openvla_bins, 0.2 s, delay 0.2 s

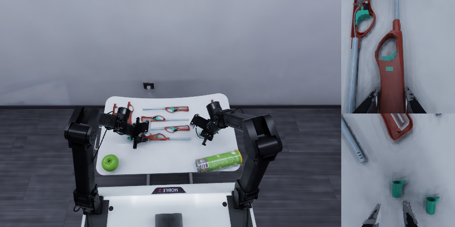R 173 108 1033, -24 39 89, 46 -76 46, 26. L -118 124 1060, 73 36 59, -2 87 -50, 29. Camera 996, -1 -50 -87

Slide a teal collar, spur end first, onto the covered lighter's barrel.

128 128 128 128 128 127 78 128 128 128 128 128 128 45
